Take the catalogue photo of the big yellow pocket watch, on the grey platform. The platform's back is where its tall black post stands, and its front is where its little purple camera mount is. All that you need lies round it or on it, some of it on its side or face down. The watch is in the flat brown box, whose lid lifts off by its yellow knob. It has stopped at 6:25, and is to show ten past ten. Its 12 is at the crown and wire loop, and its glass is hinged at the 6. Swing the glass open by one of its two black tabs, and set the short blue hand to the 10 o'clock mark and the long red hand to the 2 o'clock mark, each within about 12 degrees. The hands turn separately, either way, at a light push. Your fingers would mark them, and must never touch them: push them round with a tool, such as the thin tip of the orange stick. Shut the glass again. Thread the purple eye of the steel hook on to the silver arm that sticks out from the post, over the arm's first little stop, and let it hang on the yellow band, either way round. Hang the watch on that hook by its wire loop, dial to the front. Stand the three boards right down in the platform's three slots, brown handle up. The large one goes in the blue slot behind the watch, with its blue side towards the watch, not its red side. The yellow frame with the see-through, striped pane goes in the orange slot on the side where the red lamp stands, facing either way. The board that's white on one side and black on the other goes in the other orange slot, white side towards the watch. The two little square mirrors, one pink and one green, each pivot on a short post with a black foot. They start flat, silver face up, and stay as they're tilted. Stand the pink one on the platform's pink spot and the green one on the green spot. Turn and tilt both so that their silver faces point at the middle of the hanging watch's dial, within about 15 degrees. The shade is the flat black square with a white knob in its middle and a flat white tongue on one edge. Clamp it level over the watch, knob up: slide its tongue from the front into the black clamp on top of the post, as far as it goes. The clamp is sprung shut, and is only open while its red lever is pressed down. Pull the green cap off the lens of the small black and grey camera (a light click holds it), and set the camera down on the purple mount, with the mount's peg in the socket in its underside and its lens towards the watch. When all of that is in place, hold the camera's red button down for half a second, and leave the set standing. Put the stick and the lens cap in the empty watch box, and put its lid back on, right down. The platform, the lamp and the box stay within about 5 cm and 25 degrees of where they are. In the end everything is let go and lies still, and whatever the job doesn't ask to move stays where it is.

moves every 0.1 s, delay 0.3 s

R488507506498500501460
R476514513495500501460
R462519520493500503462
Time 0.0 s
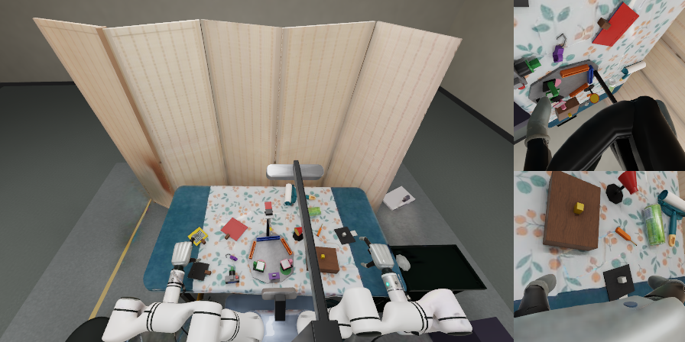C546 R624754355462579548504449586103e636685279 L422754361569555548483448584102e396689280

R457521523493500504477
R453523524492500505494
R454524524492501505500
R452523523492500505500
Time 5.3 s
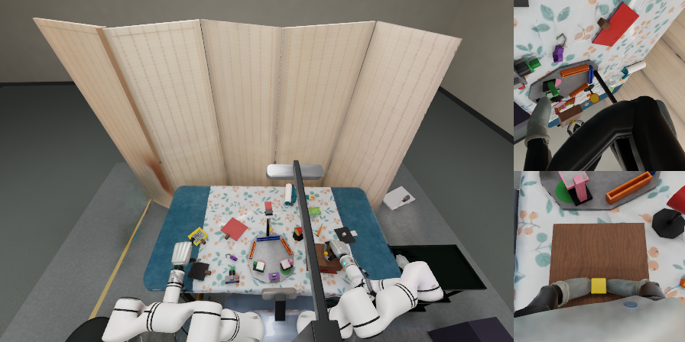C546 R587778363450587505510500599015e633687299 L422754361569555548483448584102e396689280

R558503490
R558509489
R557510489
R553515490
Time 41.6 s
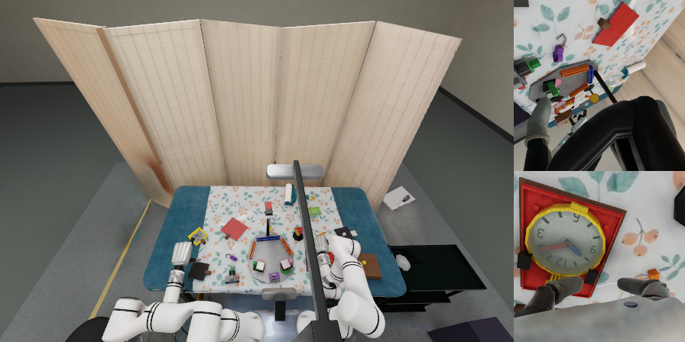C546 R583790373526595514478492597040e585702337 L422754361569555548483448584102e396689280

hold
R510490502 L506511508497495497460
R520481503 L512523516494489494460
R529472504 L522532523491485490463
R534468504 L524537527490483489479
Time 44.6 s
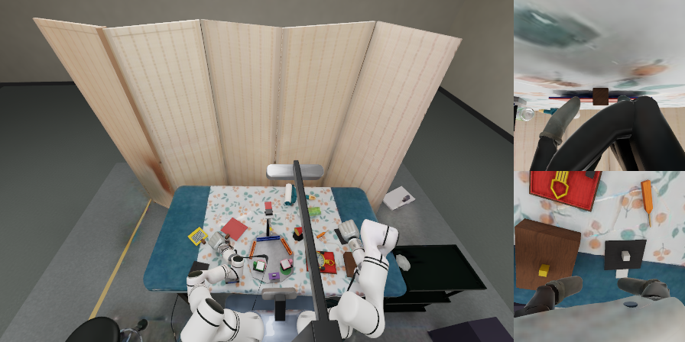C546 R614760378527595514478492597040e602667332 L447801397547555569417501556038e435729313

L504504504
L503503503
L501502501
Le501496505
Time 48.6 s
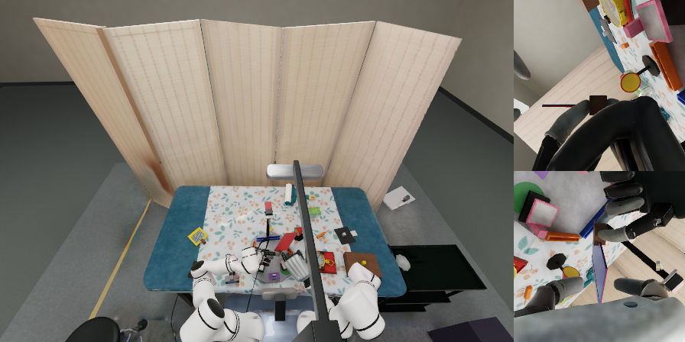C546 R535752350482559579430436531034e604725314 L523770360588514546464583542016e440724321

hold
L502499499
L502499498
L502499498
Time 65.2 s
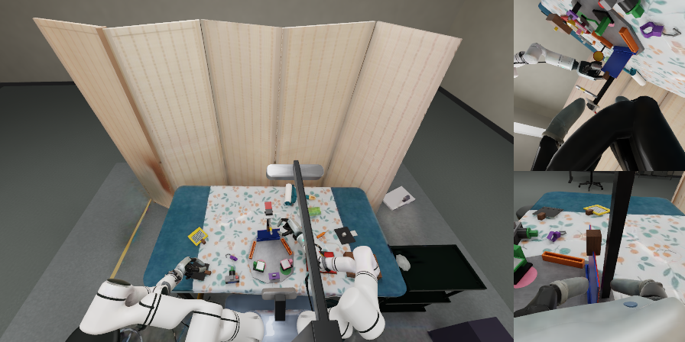C546 R526775397409541506503493600025e604713324 L432760341588525540453556568032e405649281

R516493498 L496509514504511509500
R521492497 L497512522507514512500
R521492496 L497514524508516514500
R523494494 L496517529509519516500
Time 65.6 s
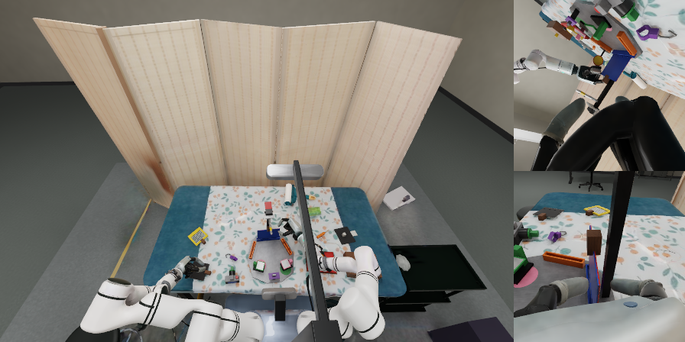C546 R528774397409541506503493600025e606712324 L431761342589529536454552572032e405651283

R525494493 L494519532510522519500
R530495490 L494521534510523520500
R533494488 L495522534510524520500
R540495486 L495522535511525521500
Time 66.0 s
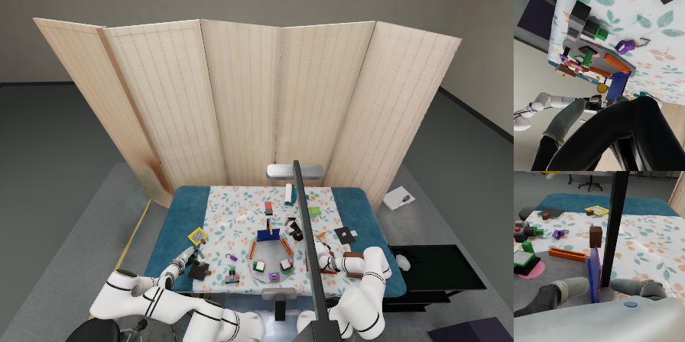C546 R537770396409541506504493600025e613707321 L428768352586549516466532588032e403658291

R543493484 L495522534511525521500
R550493482 L495523534511525521500
R553492481 L495523534511525522500
R556493481 L496523532510524521500
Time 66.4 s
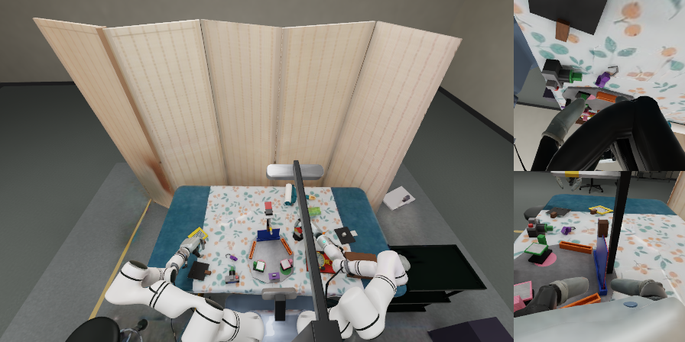C546 R551767392409540506504493600025e621701314 L423776366567574497493511599032e403668300

R557492481500500497500 L496522531510524520500
R556492481500500497500 L496520527509522518500
R555492482 L497518524508519516500
R541494486 L499514518506514512500
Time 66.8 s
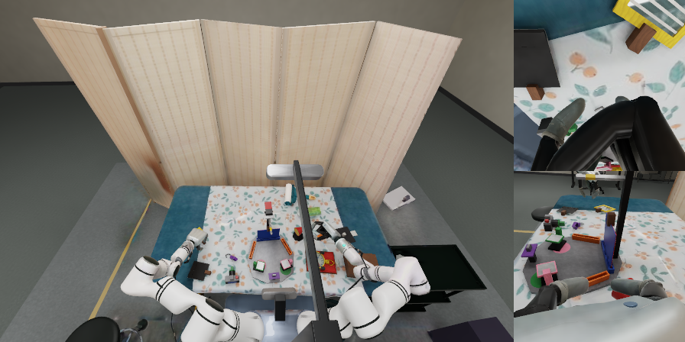C546 R572763385408539506504494600025e629692305 L419786380537592490527500596032e405680308

R527497491501500497500 L501510513504510508500
R516497494 L501507509503507506500
R514498495 L501506507502505504500
R507499498 L502504503501503502500
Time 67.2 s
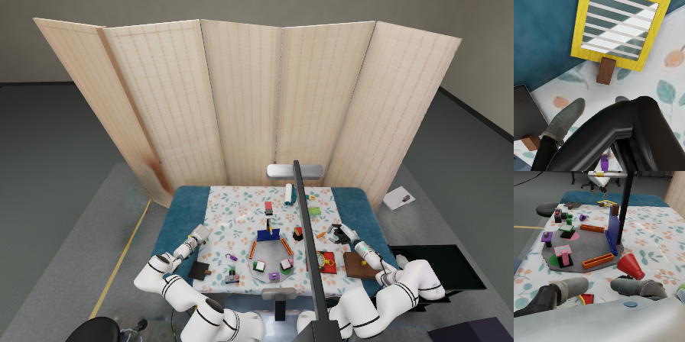C546 R591760379409541506504493600025e632686300 L416792389514599493549499587032e408690313

R503500499 L502502500
L502501499
L502501499
L502501499
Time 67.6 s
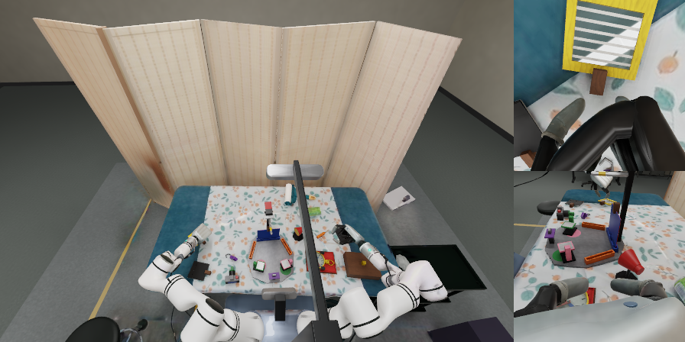C546 R596759378409542507504493600025e633685299 L416793391508600495554500584032e410693314

L502501499
L502501499
hold
hold
hold
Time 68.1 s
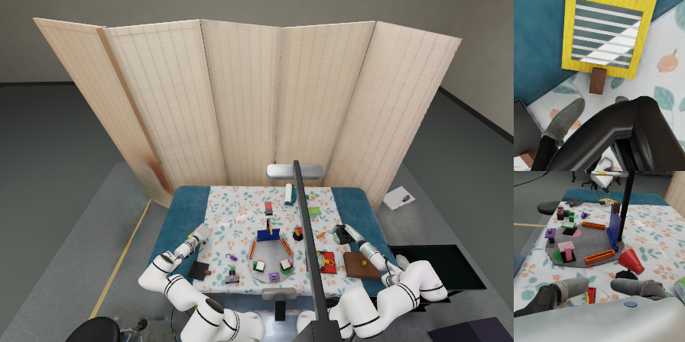C546 R596759378409542506504493600025e633685299 L416793391508600495555500584032e410693314

hold
L498508501
L497514501499500501500
L497516499
L497512499
L498508500
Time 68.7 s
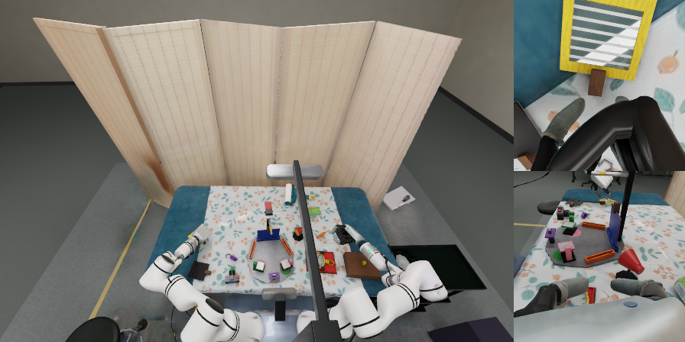C546 R596759378409542507504493600025e633685299 L416795391508600495554500584032e410695314

L499507500
L500507500
L500508499
L500507499
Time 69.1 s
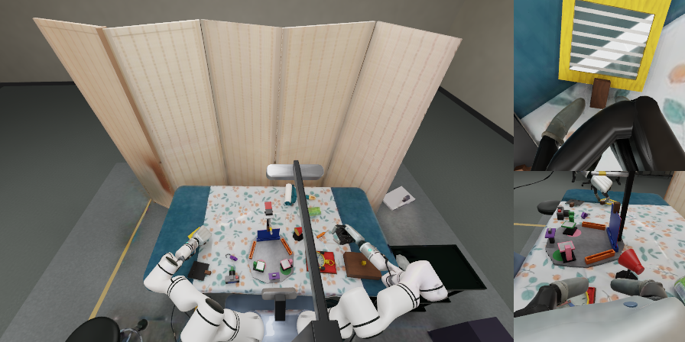C546 R596759378409542507504493600025e633685299 L415800391507600494554501584032e412700315

L500506499
L500504499
hold
hold
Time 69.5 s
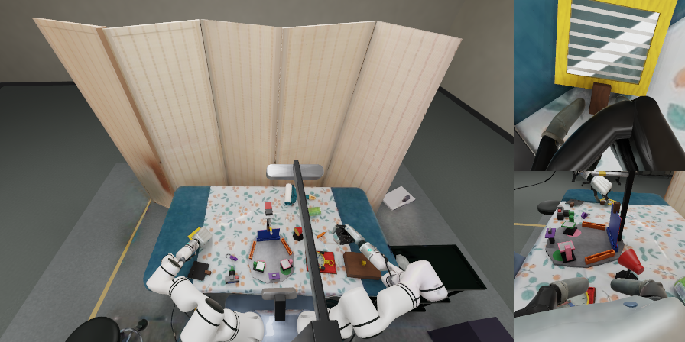C546 R596759378409542507504493600026e633685299 L415803391507600494554501584032e413703315

hold
hold
L499499500500499501465
L498498501500499502465
L498498501500499501488
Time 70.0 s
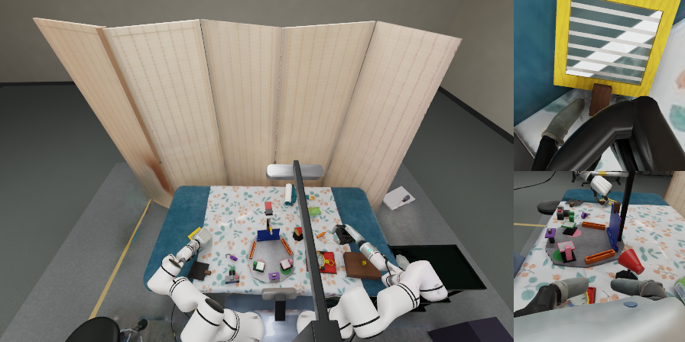C546 R596759378409542507504493600026e633685299 L415804391507600494555501584032e413703314

L499498501500500500488
L500489501500500500488
L500480502
L509472500498499497490
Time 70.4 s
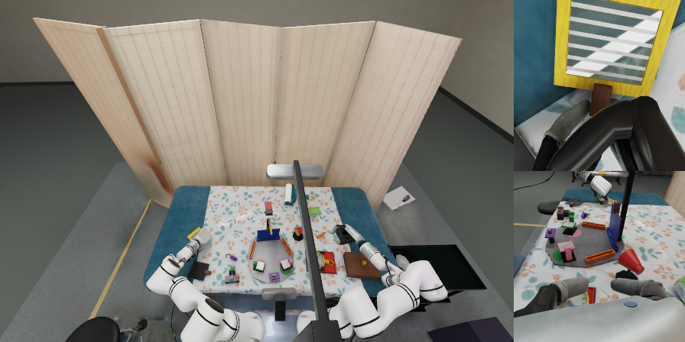C546 R596759378409542507504493600026e633685299 L415804390506600494554502584017e413702314

L518470497496499493490
L533472492492500488490
L543475488488500484490
L549477486487500483490
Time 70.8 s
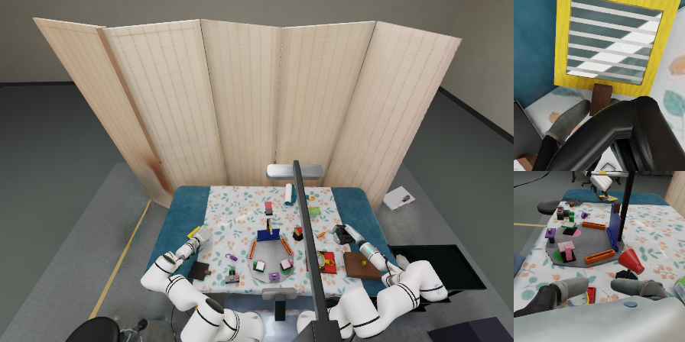C546 R596759378409542507504493600026e633685299 L418796389510599491553502584017e411693315

L549477486488500484490
L550478485487501483490
L551478485487501482490
L550478485488501483490
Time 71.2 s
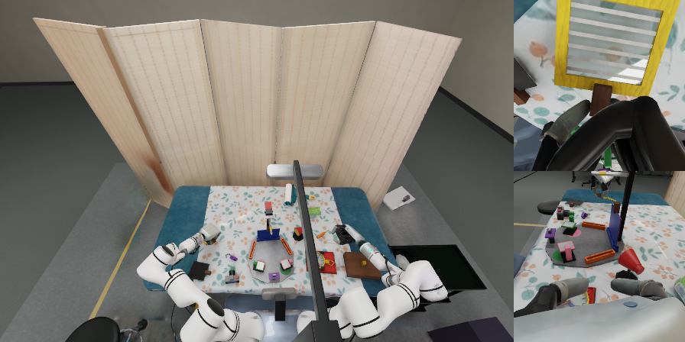C546 R596759378409542507504493600026e633685299 L436786384536590475552503585017e413682319

L551478484487500483490
L551478484487500482490
L552478484488501482490
L553480484488500482490
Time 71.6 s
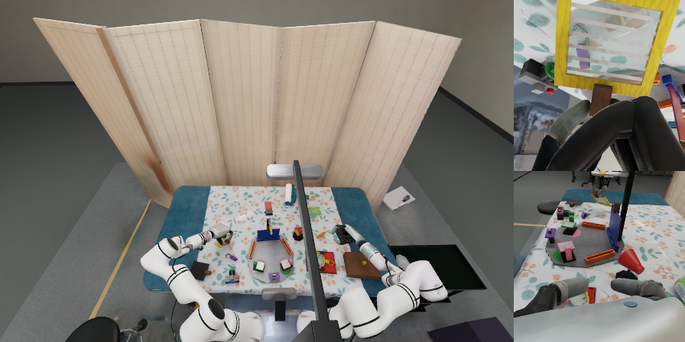C546 R596759378409542507504493600026e633685299 L458777378559570460552505585017e417676323

L555481485488498482490
L557484490489492482490
L560488494490486483490
L553494499492482486490
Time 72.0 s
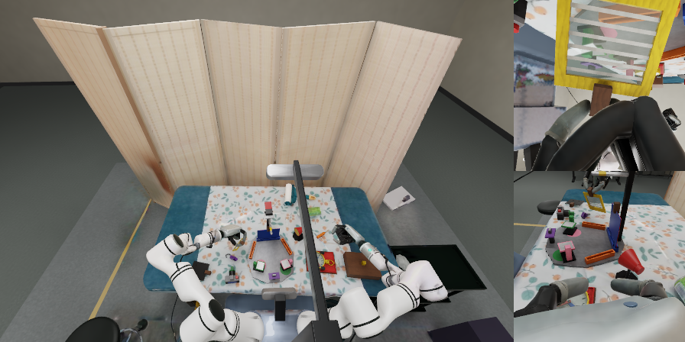C546 R596759378409542507504493600026e633685299 L479768373576542451551507585017e420676326

L546498502493480489490
L539500504494480491490
L536501503494480492490
L537502507495478493490
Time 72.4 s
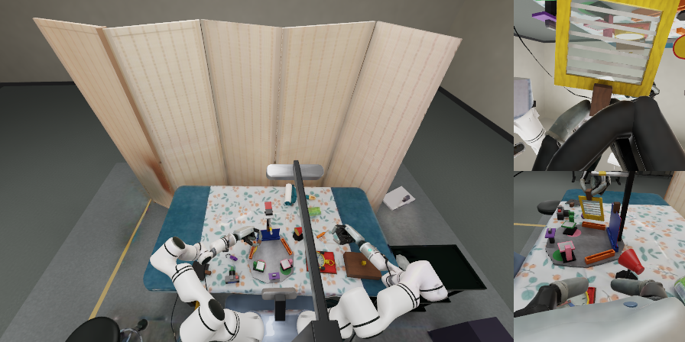C546 R596759378409542507504493600026e633685299 L501764373591521465534505594017e421683326

L541503508495476492490
L543504507495476492490
L542505506495477493490
L538504506496479495490
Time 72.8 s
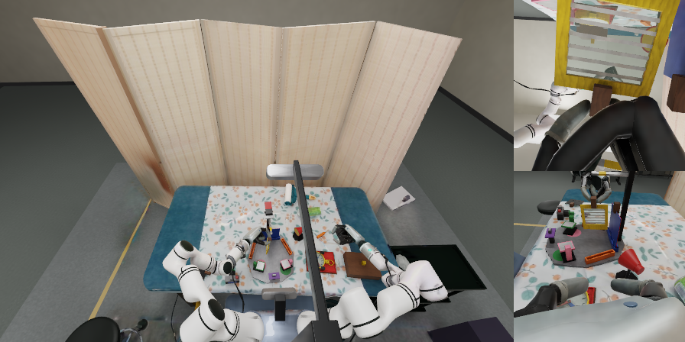C546 R596759378409542507504493600026e633685299 L515765378599511495504508600016e428696329

L534504505497481496490
L527503504498485496490
L522503502498489497490
L516503502498492499490
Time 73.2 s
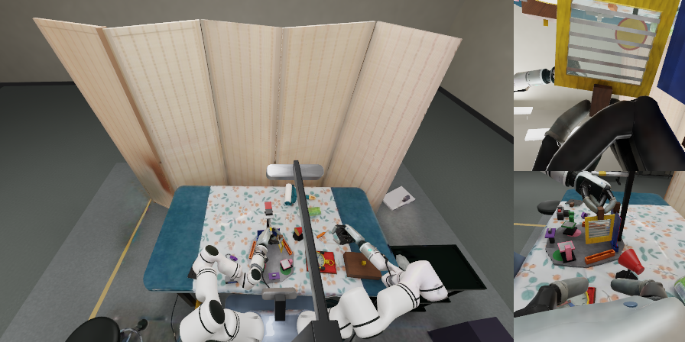C546 R596759378409542507504493600026e633685299 L530767383596503527472514595016e448712331

L514502500498494499490e528498498
L508501499499497499490e518495501
L504500498
L501501498
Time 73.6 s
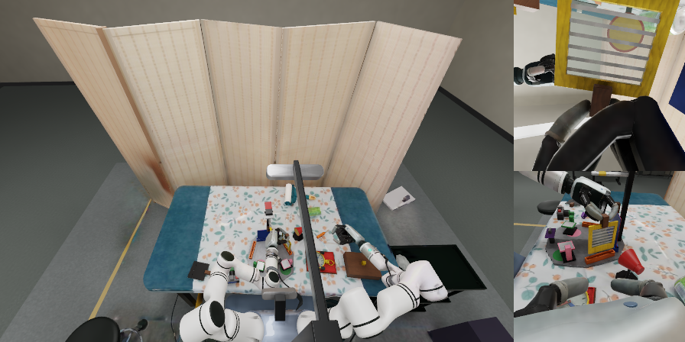C546 R596759378409542507504493600026e633685299 L537768385590499543458517589016e463719328

L502500498
L502500498
L502501498
L502500499
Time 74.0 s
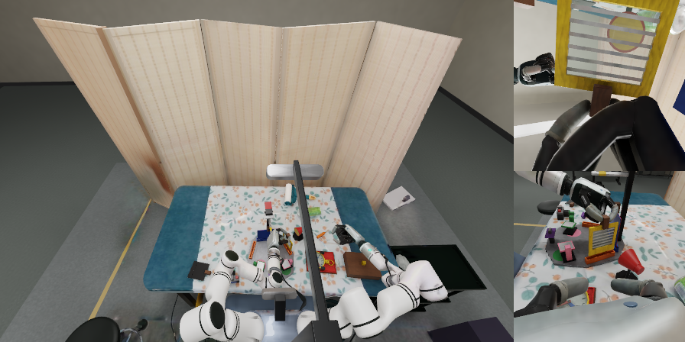C546 R596759378409542507504493600026e633685299 L538768385589499545456517588016e466718329

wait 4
L499503500500501501490
L499506499
L498507500501501502490
L499508500e506495502
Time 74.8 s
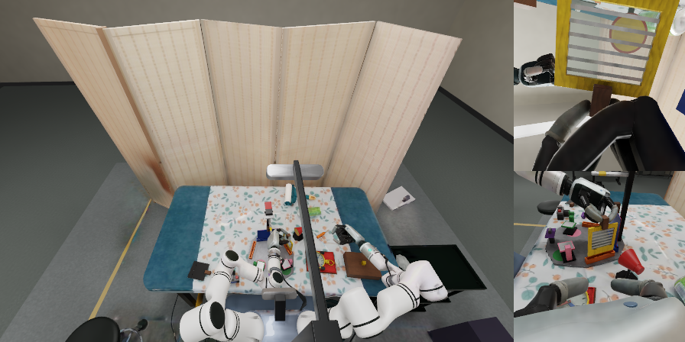C546 R596759378409542507504493600026e633685299 L539768384590500544457518589016e467718329

L499508499e508494503
L499507500
L499507501
L500508500
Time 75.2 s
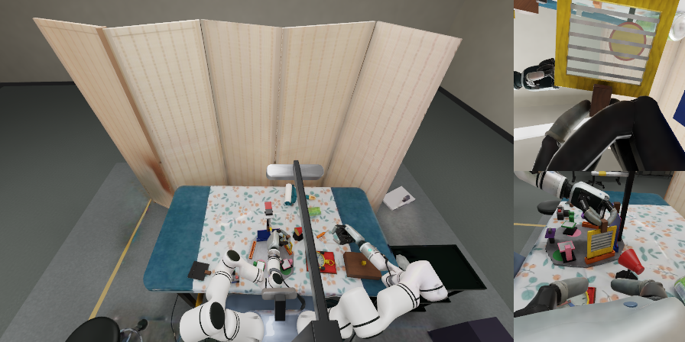C546 R596759378409542507504493600026e633685299 L539771384590500543458517589016e468717329

L500508500
L499508500e507496501
L499505500e507495502
L499503500
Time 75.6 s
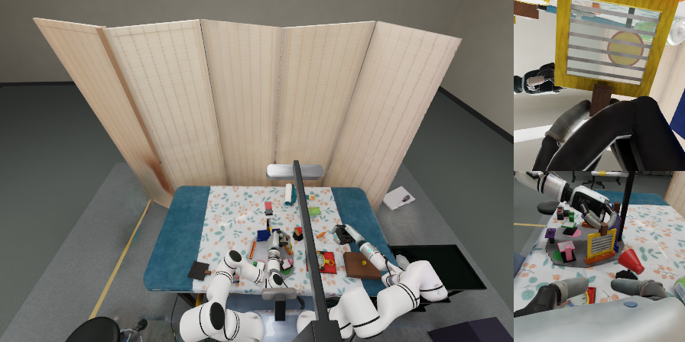C546 R596759378409542507504493600026e633685299 L539774384590501543458516589016e469717329

L499503500
L498503500
L498503500
L498503500
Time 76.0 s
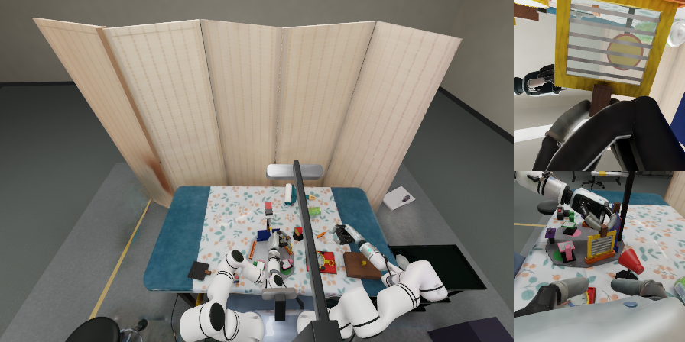C546 R596759378409542507504493600026e633685299 L539774384591500543458516589016e471716329

L498503500
L498503500
L498503500499500501525
L498503500499500501525
L498503500499499500515
L500499500500500500505
L500500500
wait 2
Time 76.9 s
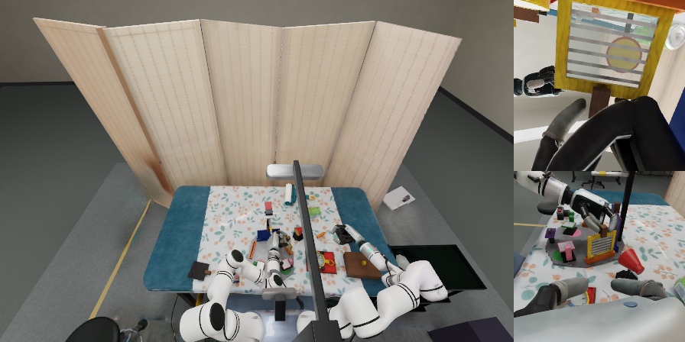C546 R596759378409542507504493600026e633685299 L539775384590501543458517589030e471716329

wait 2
L491499497
L483499493
L474498489500503501500
L470497485500506502500
L464493482500512506500e465475515
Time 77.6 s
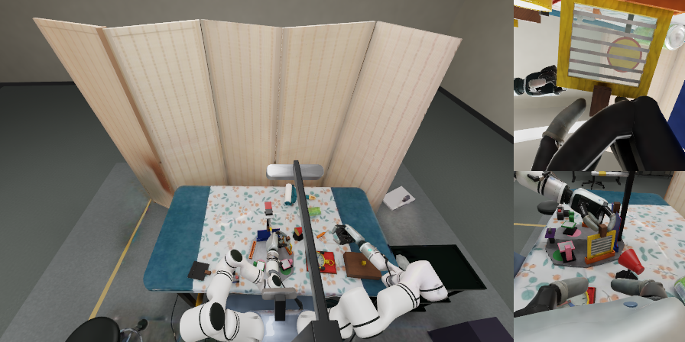C546 R596759378409542507504493600026e633685299 L536775383591501542458517589031e468715330

L463491478500518508500e459462516
L456489476500523510500
L453489471499525511500
L447493476500524513500
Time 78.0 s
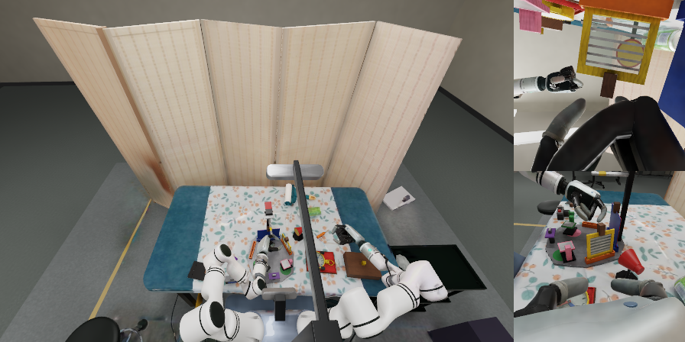C546 R596759378409542507504493600026e633685299 L525774375595506530470516594031e456708333

L445499480501524514500
L443509491504521516500
L444517499506518516500
L447524507508514515500
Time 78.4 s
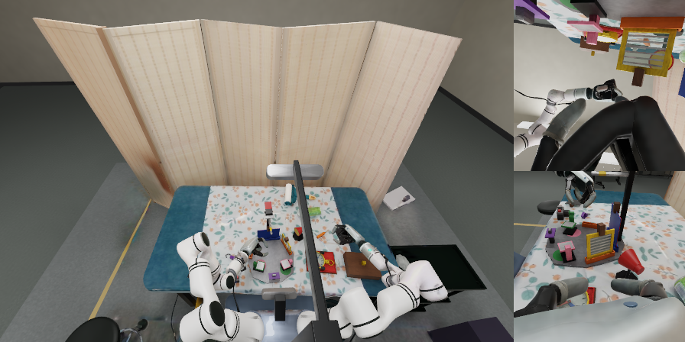C546 R596759378409542507504493600026e633685299 L506770364597522495502514599031e438688335

L449528511509512516500e484506492
L452529513509511515500e486512493
L452529514510510514500
L454530512510510514500
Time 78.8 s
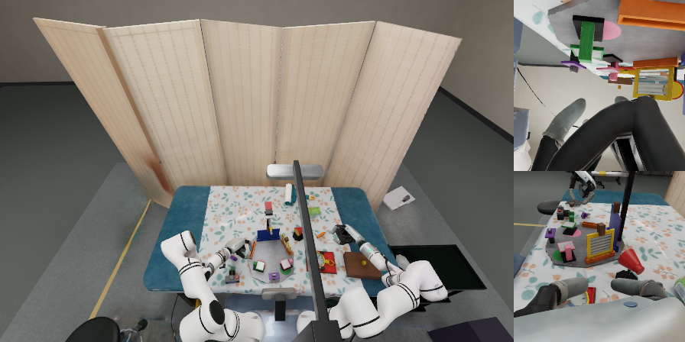C546 R596759378409542507504493600026e633685299 L484778363586544475524509597031e429680332

L456529511509510513500
L465523509507509511500
L472519507506507509500
L488510503503504504500
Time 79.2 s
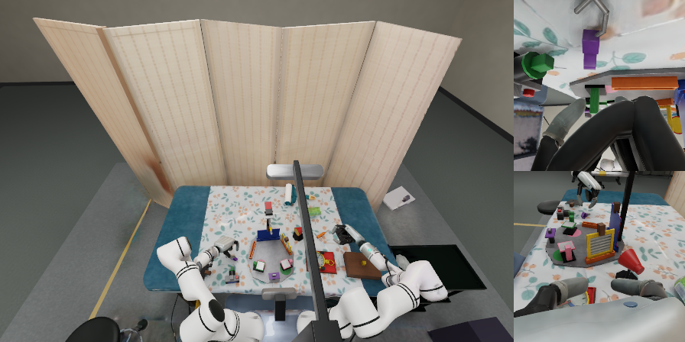C546 R596759378409542507504493600026e633685299 L463790369570565471536502593031e425686329

L497504499
L503501499
L502500499
L502500499
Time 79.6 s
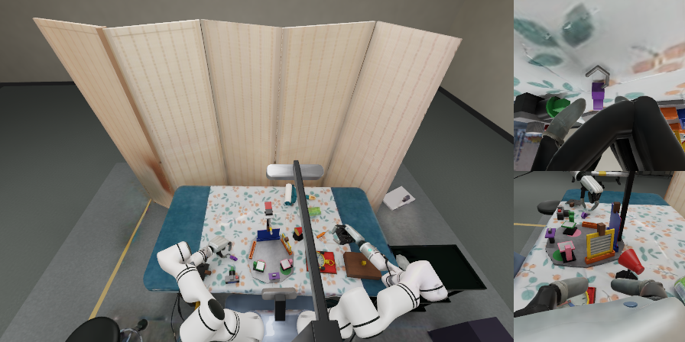C546 R596759378409542507504493600026e633685299 L453796371561574471543500590031e423692327

L502500499
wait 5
L504506497
L508510495
L508510494
L506508496
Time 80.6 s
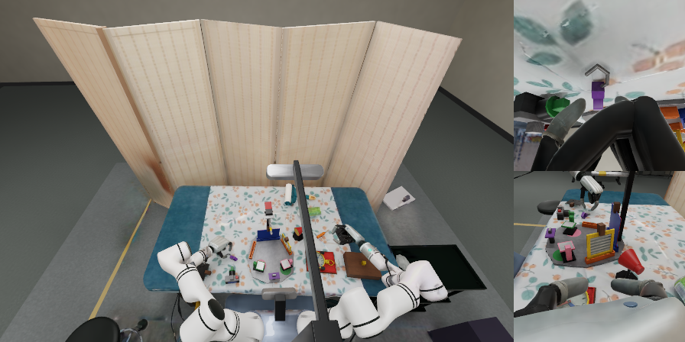C546 R596759378409542507504493600026e633685299 L454796371561574470544500590031e424692327

L504506497
L503505498
L503505498
L504506498
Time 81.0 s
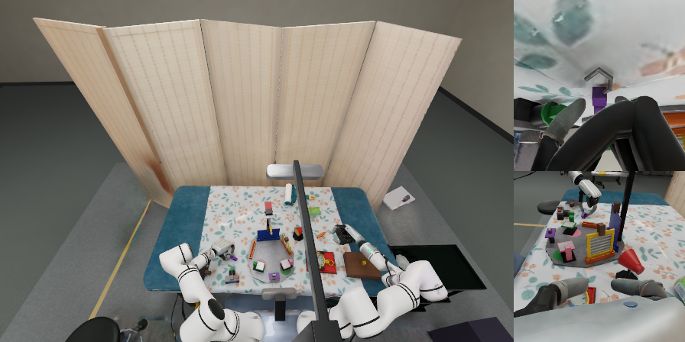C546 R596759378409542507504493600026e633685299 L457800369561574470544500590031e424695327

L504506499
L502505499
hold
hold
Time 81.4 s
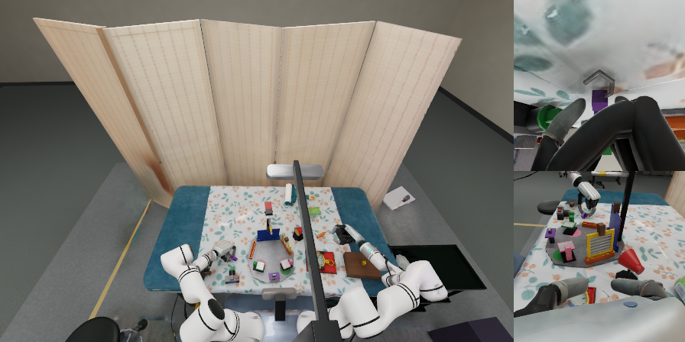C546 R596759378409542507504493600026e633685299 L459802368561574470544500590031e425697327

hold
hold
L499500500500499499466
L499499500500499499466
L499499500500499499490
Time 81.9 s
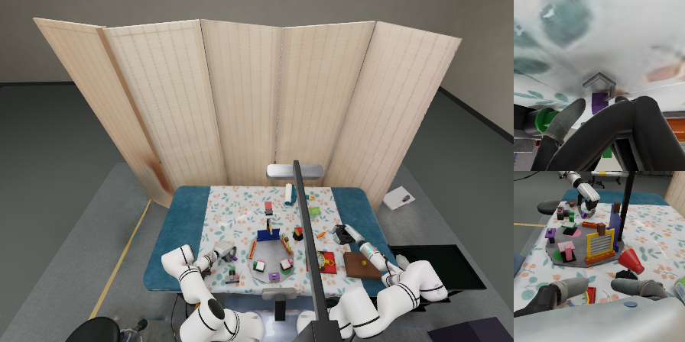C546 R596759378409542507504493600026e633685299 L460803367561574470544500590031e425698327

L500499500500500500490
L500491500500500500490
L500483500
L503475502500498496490
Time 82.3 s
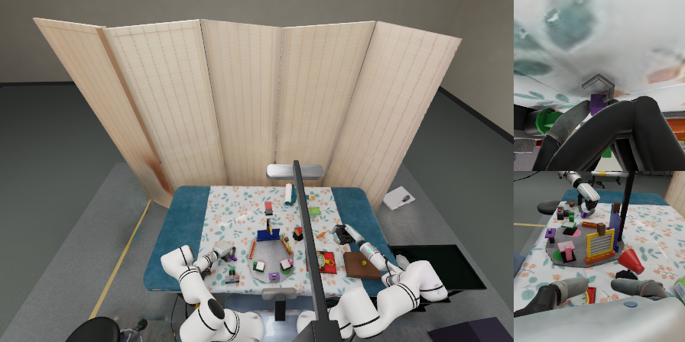C546 R596759378409542507504493600026e633685299 L459803367562573471543500590014e425697327

L508470502499497493490
L518471501498496488490
L525473502498494483490
L530474500497493479490
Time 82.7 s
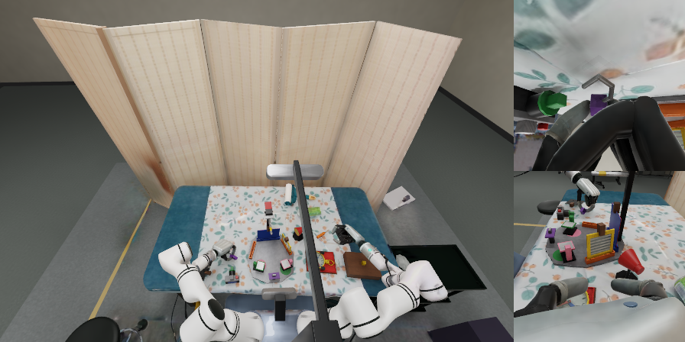C546 R596759378409542507504493600026e633685299 L461796367565571471541500591015e424693327

L532473500496492477490
L535474499495493476490
L535474499495493476490
L535473499496492477490
